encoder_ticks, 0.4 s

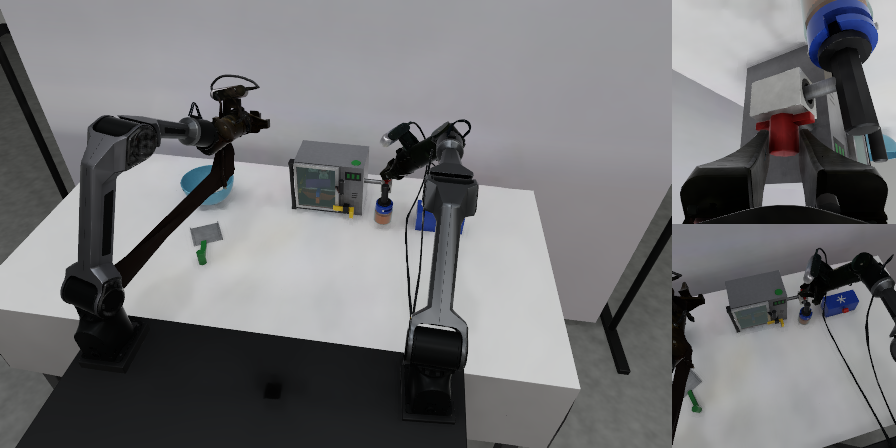R joints -7 149 -130 45 62 -79, 582 -173 149, 35 61 -71, -87 50 1, 20. L joints -17 120 -83 -43 -20 35, 598 193 269, 95 -4 -30, 2 100 -5, 33. Camera -498 -229 888, 75 13 -65, 18 -98 0
1974,3741,575,2565,2754,1145,20,1858,3410,1102,1562,1818,2452,33

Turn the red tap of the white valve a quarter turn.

1973,3741,575,2568,2755,1139,16,1858,3410,1102,1562,1818,2452,34
